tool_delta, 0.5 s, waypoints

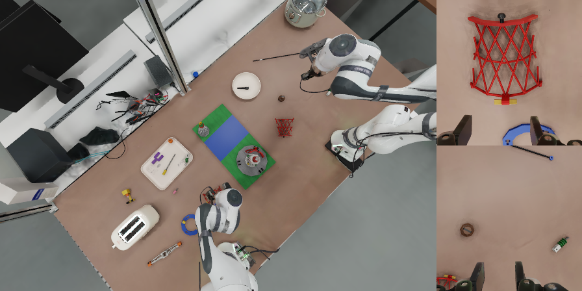R 469 833 471, 23 94 24, 89 -30 34, 33. L -45 1060 -190, -30 93 -21, 57 0 -82, 60. Camera 1181, 0 99 14, 100 0 0

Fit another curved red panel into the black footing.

R500500500500500500499 L499502578499501498501
